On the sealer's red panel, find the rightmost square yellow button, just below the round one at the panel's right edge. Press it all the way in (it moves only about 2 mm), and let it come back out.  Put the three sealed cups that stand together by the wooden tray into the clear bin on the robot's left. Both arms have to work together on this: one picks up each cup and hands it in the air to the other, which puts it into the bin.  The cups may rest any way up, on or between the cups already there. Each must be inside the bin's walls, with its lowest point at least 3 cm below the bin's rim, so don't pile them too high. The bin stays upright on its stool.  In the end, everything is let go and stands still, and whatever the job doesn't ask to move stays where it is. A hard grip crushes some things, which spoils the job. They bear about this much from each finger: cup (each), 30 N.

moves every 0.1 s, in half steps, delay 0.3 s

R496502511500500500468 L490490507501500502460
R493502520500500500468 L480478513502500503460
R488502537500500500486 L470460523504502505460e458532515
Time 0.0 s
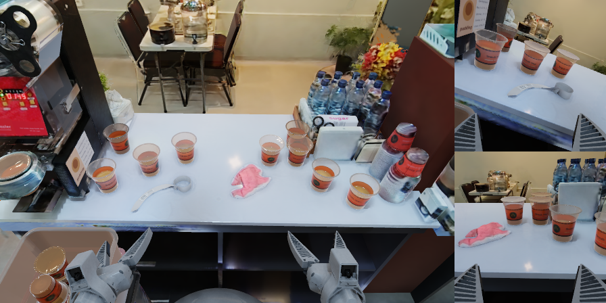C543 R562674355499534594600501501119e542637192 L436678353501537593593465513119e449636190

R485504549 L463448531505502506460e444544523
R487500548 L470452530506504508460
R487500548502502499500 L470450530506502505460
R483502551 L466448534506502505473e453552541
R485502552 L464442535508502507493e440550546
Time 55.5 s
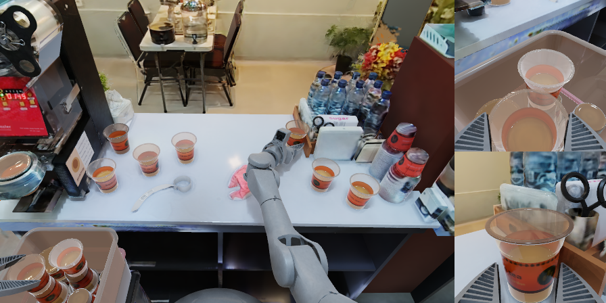C543 R572689470553534577582501443073e530648319 L361709342550567555574500433100e369607248

R499502498500500500493
R499502498500500500493
R500500500500500500493
R500500500500500500493
R499502498500500500495
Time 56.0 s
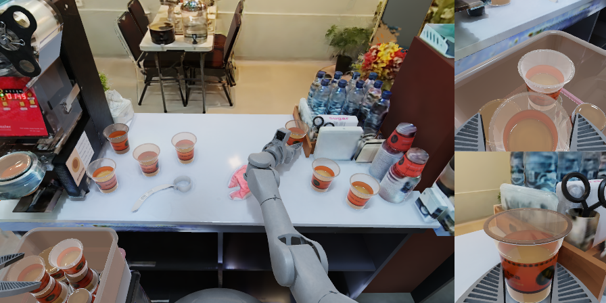C543 R572689470553534577582501443060e531647319 L361710342550567555574500433112e369607248

R499502498500500500495
R500500500500500500507
hold
hold
hold
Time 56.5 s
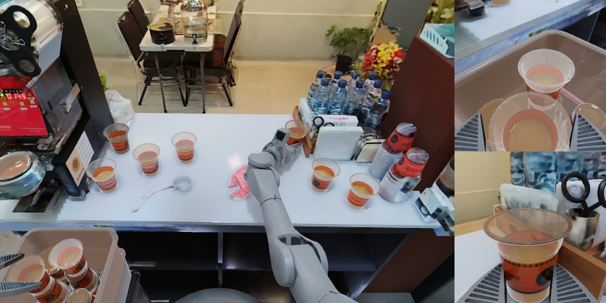C543 R572689470553534577582501443059e530647319 L361710342550567555574500433112e369607248

R491490492 L499484498
R479478483 L496468495
R459472473499496498500 L500458487
R449470463499494498500 L504454482
R454474463499494498500 L505460481
R449486461500488500500 L521470489494500499508
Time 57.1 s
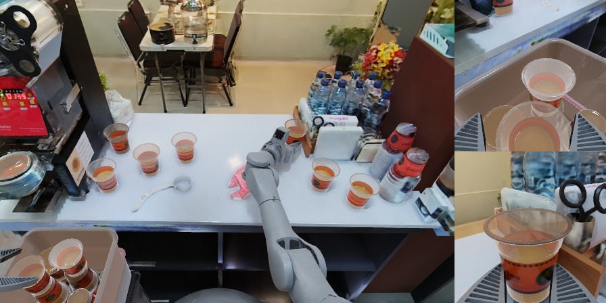C543 R569686468553534578582502443059e529650316 L360703344550566556574501433112e369604246

R443494456500482500500 L537474499497500500508
R442500451499478498500 L544474504497500500505e503466478
R467506467499486498500e518534461 L524488499e501470492
R467508467497486500500e522532463 L534496502
R457502460499482498500 L549484515497502502500
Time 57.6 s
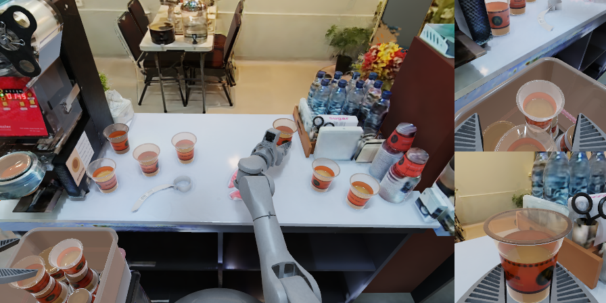C543 R556680459544533583588502452059e527659304 L366691345550566556574501433118e370598238

R445504454499478498500 L560478519
R462510466499484498500 L538492506
R462508466499484498500 L536492508
R448504459500478500500 L546482517e503506485
R441506452500476500500 L557478522497502500500e503508488
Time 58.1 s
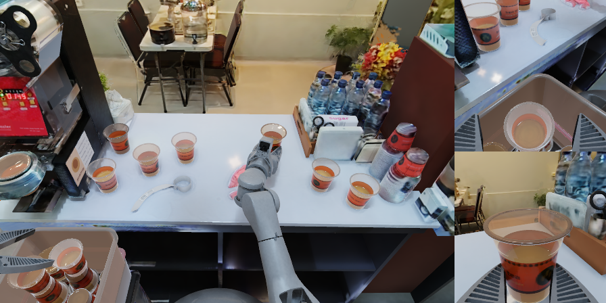C543 R544679450531533589594502466059e531667292 L377686349551566555573500432118e371593235

R463508465499486498500 L533482517
R462508466499484498500 L535482519
R447502460499478498500 L548478523
R441506452499476498500 L558476523501502502500
R462506466500484500500 L540486512
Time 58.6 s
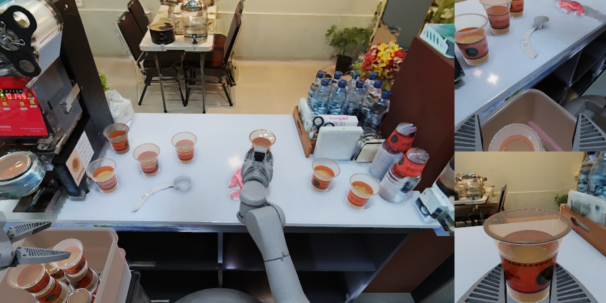C543 R533679441517533593598502482059e536672283 L388682353552567553572499431118e371593233

R462506466500484500500 L541486514
R445502459499480498500 L551480521498502501500e498506507
R438504452499476498500 L560476525e497508512
R460506468500484500500 L539480521
R462506466499484498500 L539480518
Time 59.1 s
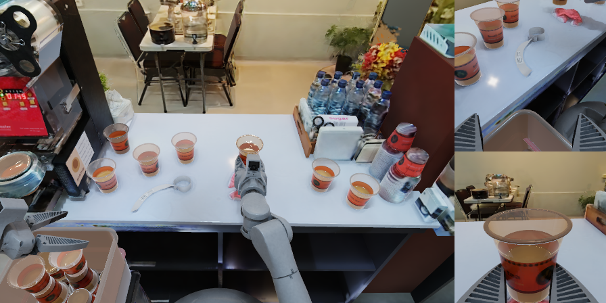C543 R521679432501532595600502499059e542675275 L400677358552567553572500430118e371592233

R445502459500478500500 L550478522
R441502452500476500500 L560474525498502501500
R462504466499484498500 L541482517
R459504466499484498500 L541484517
R444504457500480500500 L550478522
